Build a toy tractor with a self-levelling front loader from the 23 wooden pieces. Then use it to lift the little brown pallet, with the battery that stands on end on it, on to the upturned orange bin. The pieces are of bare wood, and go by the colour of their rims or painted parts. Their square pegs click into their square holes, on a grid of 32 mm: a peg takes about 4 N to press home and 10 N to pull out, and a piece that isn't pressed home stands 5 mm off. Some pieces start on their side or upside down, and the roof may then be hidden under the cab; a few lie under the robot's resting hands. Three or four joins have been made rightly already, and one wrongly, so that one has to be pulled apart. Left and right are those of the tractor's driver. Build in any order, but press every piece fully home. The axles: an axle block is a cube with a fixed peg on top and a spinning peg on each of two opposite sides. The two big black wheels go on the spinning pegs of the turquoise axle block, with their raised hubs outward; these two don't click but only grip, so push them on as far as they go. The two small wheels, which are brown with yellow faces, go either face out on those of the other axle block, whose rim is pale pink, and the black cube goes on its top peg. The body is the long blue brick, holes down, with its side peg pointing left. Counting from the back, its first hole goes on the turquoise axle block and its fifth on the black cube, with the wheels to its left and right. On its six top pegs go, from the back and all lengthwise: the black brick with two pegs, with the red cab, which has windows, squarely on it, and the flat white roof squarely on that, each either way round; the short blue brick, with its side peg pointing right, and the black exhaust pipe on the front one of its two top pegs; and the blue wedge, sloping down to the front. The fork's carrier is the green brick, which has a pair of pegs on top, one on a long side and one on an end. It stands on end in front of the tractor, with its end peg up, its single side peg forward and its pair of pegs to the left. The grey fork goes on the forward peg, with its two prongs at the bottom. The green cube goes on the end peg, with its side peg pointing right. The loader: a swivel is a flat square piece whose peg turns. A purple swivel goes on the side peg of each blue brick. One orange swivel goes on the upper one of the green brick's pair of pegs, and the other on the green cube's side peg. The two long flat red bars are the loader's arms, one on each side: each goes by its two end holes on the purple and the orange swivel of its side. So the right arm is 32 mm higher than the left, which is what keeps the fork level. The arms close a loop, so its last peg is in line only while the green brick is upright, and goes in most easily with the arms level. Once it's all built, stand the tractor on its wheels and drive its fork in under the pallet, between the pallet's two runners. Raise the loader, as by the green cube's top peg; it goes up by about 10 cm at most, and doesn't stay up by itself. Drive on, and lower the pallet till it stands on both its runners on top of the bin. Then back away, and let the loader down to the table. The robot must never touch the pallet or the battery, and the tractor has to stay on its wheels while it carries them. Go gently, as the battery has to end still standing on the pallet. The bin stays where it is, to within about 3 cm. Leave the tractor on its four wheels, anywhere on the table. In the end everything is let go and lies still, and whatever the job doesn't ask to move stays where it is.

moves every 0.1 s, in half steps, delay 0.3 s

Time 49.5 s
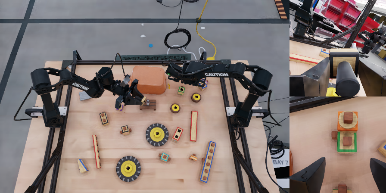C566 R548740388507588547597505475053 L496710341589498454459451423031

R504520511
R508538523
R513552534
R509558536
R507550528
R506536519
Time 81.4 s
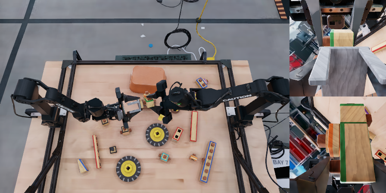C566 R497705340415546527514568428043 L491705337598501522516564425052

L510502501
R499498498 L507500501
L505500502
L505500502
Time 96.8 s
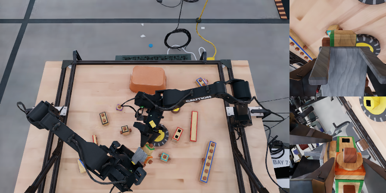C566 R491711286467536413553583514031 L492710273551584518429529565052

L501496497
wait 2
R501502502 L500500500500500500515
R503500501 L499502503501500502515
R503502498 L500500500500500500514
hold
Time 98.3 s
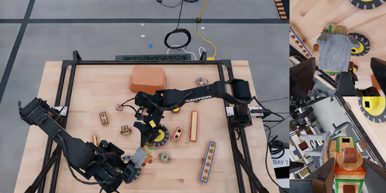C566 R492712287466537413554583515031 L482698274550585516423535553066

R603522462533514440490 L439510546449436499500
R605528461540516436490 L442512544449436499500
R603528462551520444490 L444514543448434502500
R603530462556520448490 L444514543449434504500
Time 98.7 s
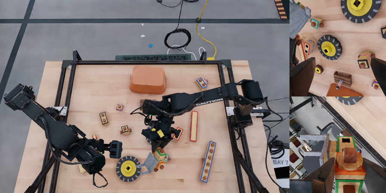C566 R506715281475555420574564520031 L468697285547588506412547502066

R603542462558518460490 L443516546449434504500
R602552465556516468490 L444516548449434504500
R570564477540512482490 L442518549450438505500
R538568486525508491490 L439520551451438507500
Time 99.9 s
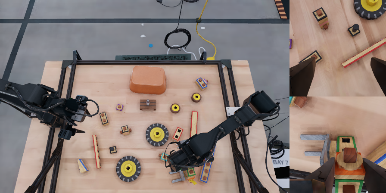C566 R541739271501596472597505522031 L436706314548586485476496403066

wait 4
R499500498500500500524
R499500498500500500524
R500500500501500502521
R500500500500500500505
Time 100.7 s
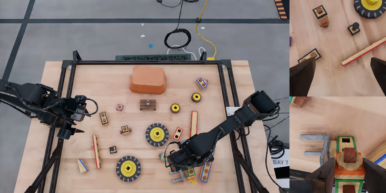C566 R541739271501596472597505522031 L435707314548586484477495403066

hold
hold
hold
hold
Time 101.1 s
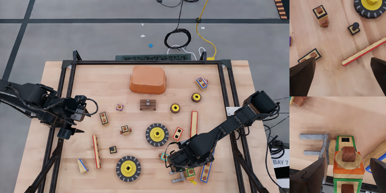C566 R541739271501596472597505523053 L435707314548586484477495403066

hold
R500482504
R499464510
R493436520503492505500
R488416527507484512500
R465438527517462522500
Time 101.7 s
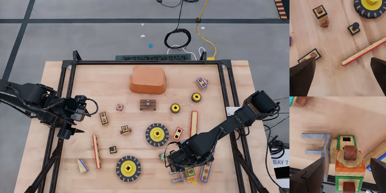C566 R541737271501596472597506522054 L435707314548586484477495403066

R441470529527446531500
R433504524531436531500
R437518519533436530500
R444532515534440524500
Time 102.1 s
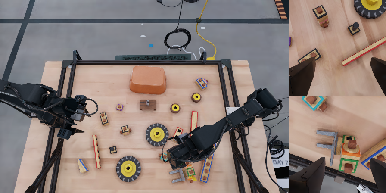C566 R536724275496598478591513540054 L435707314548586484477495403066

R448540513535444521500
R457546513530452517500
R466550510527458512500
R479544507517478506500
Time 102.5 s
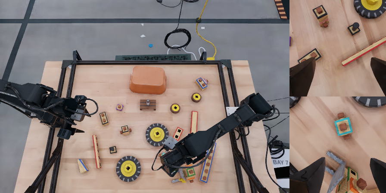C566 R523728278483598495562514577054 L435707314548586484477495403066

R487536505506492503500
R497520502
R498508501
hold
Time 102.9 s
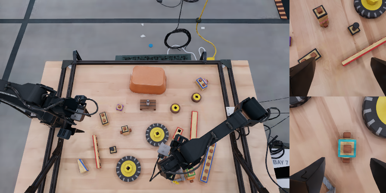C566 R518737280476597505541505591054 L435707314548586484477495403066

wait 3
R496522505
R491542508501500497500
R487562510
R483566507
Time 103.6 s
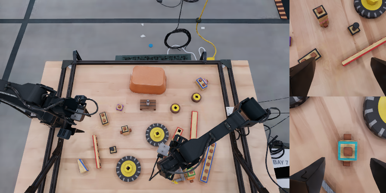C566 R517739280475597505541506591054 L435707314548586484477495403066

R485554506
R489538504
R495518503
R501508502
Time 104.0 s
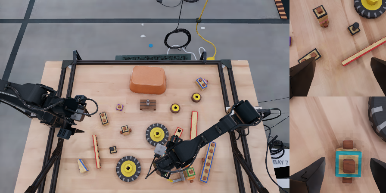C566 R515751282476597505541505591054 L435707314548586484477495403066

hold
hold
hold
hold
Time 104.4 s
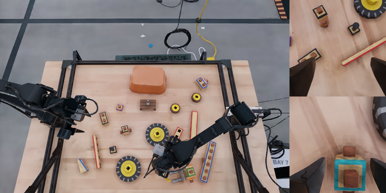C566 R514754282477597505541505591054 L435707314548586484477495403066

R500500500500500500460 L500500500500500500490
R500500500500500500460 L500500500500500500490
R500500500500500500460 L500500500500500500494
R500500500500500500470
R500500500500500500470
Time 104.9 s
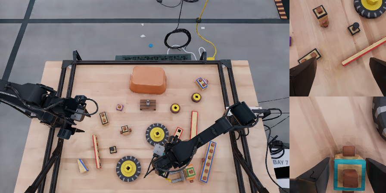C566 R514755282477597505541505591036 L435707314548586484477495403060

R500500500500500500470
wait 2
L518504487496496505500
L535508473492492509500
R500478500 L565518452485476522500
R500454500 L585526436478464533500
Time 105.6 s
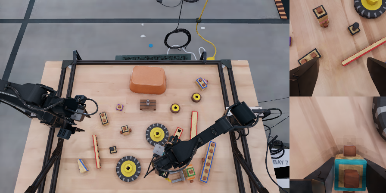C566 R514755282477597505541505591031 L436706314548586484477495403057

R522428515499490503490 L596528425475452544500
R545412530498480504490 L597530424476444551500
R568410547497466506490 L596534425482440554500
R584414556498458508490 L592534427485436555500
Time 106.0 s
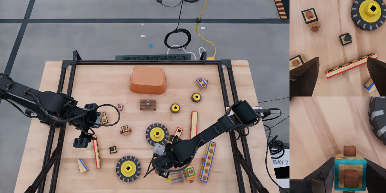C566 R514749282476597505541505591031 L449711304535592483498482402057

R593424562501452513490 L589540426493438552500
R594426564501450518490 L588546425496440550500
R596432563504454519490 L570552433499452539500
R596434563505456520490 L548558447503464530500
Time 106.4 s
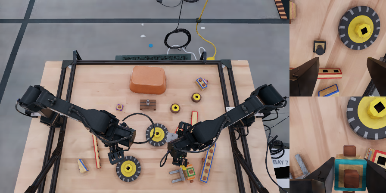C566 R528730291471596496517509598031 L466719289507598482546481413057

R584444556505464518490 L521552468503482517500
R571454549505474513490 L505544484501492506500
R553466532505484509490 L499524494
R539476524503490505490 L501508497
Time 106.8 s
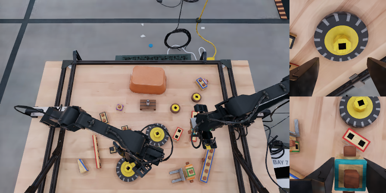C566 R547715303461591487485508599031 L478729277487598483573498432057

R519488512
R506494506
hold
hold
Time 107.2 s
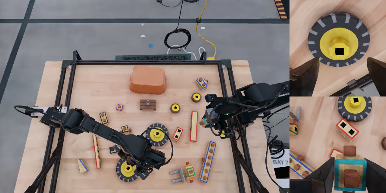C566 R557709309458589485474504596031 L478734275486597483574499433057

hold
L494520497499496503500
L488542491499494503500
L488562486499494503500
L489566485
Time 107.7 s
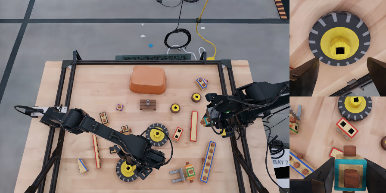C566 R557708310458589484473504596031 L478734275486597483575499433057

L491552489
L493540492
L497520495
L499508498
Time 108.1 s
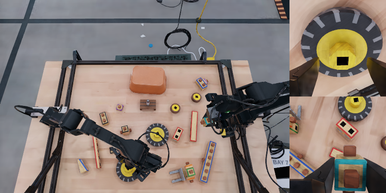C566 R557708310457589484473504596031 L475745273485597482577500436057

hold
hold
R482510496498502501490 L500500500500500500460
R465518495 L502500499500500500460
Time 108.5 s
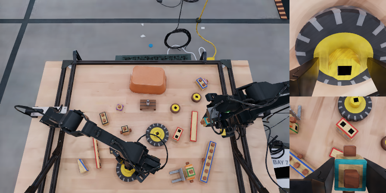C566 R557708310457589484473504596031 L474749272485597482577500436057

R438532492492506502490 L502500499500500500460
R419540491488508502490 L500500500500500500467
R401548487483512503490 L499500503500500500467
R391550486481514504490 L500500500500500500467
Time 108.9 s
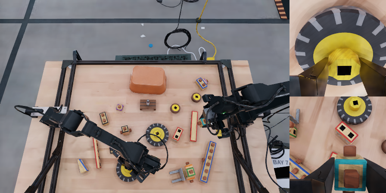C566 R552711309457589484475505597031 L474749272485597482577500436034

R387544488481514504490 L499480498
R390536489481512504490 L500458500
R406518491486508503490 L504432519499510478490
R420506492490506503490 L506416538496520456490
